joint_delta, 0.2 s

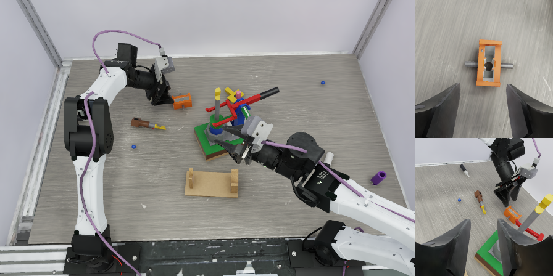R joints 49 53 35 19 -9 -15, 222 -26 288, 53 85 3, 82 -52 26, 32. L joints -6 137 113 -37 52 57, 525 132 69, 21 -82 -54, -97 -23 -2, 55. Camera -182 16 959, 51 -1 -86, -3 -100 -1

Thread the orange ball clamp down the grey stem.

R504498501503508501501 L491513503507529505500
